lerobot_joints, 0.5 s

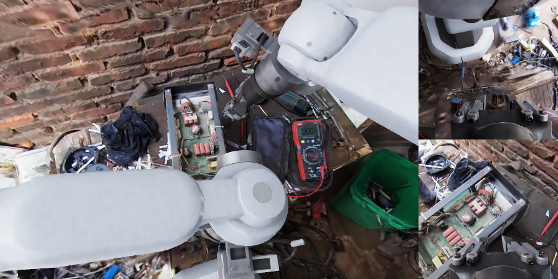R joints -71 -74 34 107 126 -32 -39, 466 -172 250, 30 27 -92, 67 -74 0, 25. L joints -68 -83 69 -113 -34 -4 86, 236 -29 176, 5 24 -97, 21 95 25, 36. Camera 171 -37 772, 41 -13 -90, -31 -95 0
{"right_j1.pos": -71.3, "right_j2.pos": -73.9, "right_j3.pos": 34.2, "right_j4.pos": 106.7, "right_j5.pos": 126.2, "right_j6.pos": -31.9, "right_j7.pos": -38.7, "right_grip.pos": 28, "left_j1.pos": -68.3, "left_j2.pos": -83.4, "left_j3.pos": 69.1, "left_j4.pos": -112.5, "left_j5.pos": -33.8, "left_j6.pos": -4.3, "left_j7.pos": 86.1, "left_grip.pos": 40}

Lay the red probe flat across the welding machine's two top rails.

{"right_j1.pos": -80.4, "right_j2.pos": -75.4, "right_j3.pos": 26.2, "right_j4.pos": 96.3, "right_j5.pos": 139.7, "right_j6.pos": -33.7, "right_j7.pos": -29.5, "right_grip.pos": 28, "left_j1.pos": -77.8, "left_j2.pos": -77.5, "left_j3.pos": 70.3, "left_j4.pos": -112.8, "left_j5.pos": -41.9, "left_j6.pos": -10.3, "left_j7.pos": 84.1, "left_grip.pos": 45}
